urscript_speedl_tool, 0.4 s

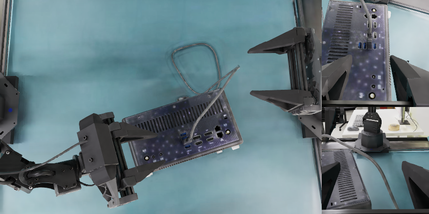R 176 505 173, -100 -2 -1, -1 -1 100, 71. L -9 538 37, 86 45 23, 30 -10 -95, 45. Camera 808, 0 98 21, 100 0 0

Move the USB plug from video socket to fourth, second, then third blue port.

halt
